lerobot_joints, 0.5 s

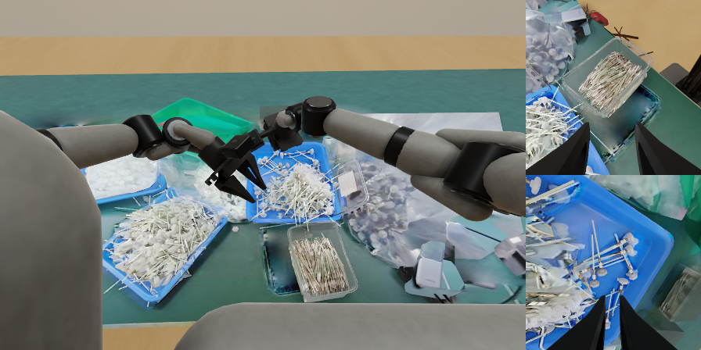R joints -47 12 -53 -75 -42 16 -61, 639 25 148, 36 17 -91, 79 46 40, 11. L joints -53 53 -67 -88 29 -32 -75, 413 76 212, -40 -71 -58, -81 57 -14, 36. Torso joints 640. Base. Camera 64 61 621, 70 0 -72, 0 -100 0
{"right_j1.pos": -47.0, "right_j2.pos": 11.9, "right_j3.pos": -52.8, "right_j4.pos": -74.8, "right_j5.pos": -41.8, "right_j6.pos": 15.9, "right_j7.pos": -60.8, "right_grip.pos": 12, "left_j1.pos": -53.5, "left_j2.pos": 52.7, "left_j3.pos": -66.5, "left_j4.pos": -88.2, "left_j5.pos": 28.6, "left_j6.pos": -31.5, "left_j7.pos": -74.8, "left_grip.pos": 40, "t1.pos": 640.0, "forward.pos": 0.0, "left.pos": 0.0, "turn_left.pos": 0.0}

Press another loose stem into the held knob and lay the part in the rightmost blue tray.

{"done": true}
